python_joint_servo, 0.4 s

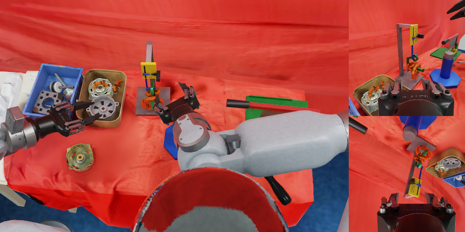R joints 22 70 -69 126 -68 15 -79, 459 94 289, 77 34 -54, -52 82 -23, 60. L joints 81 6 2 -100 -73 -26 27, 452 303 161, 61 -69 -37, -75 -66 -1, 45. Camera -33 21 1107, 46 5 -89, 12 -99 0
right.servo_j([0.386, 1.228, -1.200, 2.195, -1.180, 0.267, -1.379])
right.gripper.move(0.060)
left.servo_j([1.407, 0.106, 0.033, -1.748, -1.270, -0.448, 0.478])
left.gripper.move(0.045)

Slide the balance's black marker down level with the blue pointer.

finish()
